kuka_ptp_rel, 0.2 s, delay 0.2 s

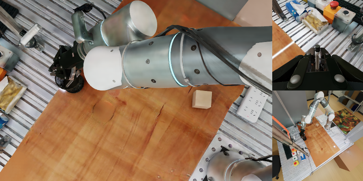R joints -33 -43 42 101 37 76 -87, 721 46 141, 52 53 -67, 71 -70 0, 10. Camera 350 87 1069, 10 -15 -98, -84 -55 0

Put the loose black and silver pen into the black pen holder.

PTP_REL {A1 -0.27, A2 -0.35, A3 0.21, A4 0.03, A5 0.15, A6 0.29, A7 -0.51}
GRIP(30.8)
